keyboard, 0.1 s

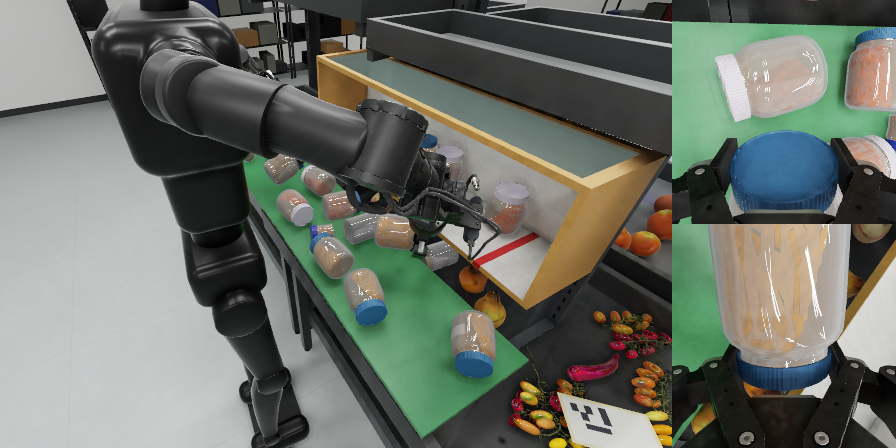R 196 549 631, 9 83 55, 24 -56 79, 70. L -134 554 1020, 36 91 -20, 37 -34 -86, 73. Camera 769, -1 63 78, 100 1 0

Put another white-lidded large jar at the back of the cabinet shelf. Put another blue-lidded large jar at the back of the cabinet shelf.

R> d7 r15 w1 i2 q4 l5 x40 L> d18 r17 s4 i2 e1 l5 x41
